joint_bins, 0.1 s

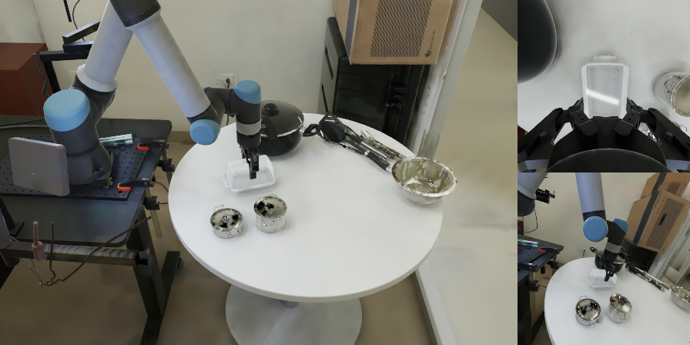R joints -192 -59 125 -156 -90 -21, 492 32 76, -1 0 -100, 16 -99 0, 78. Camera 377 -1081 968, 10 77 -63, 99 -13 0

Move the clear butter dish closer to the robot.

127 127 131 126 128 127 114
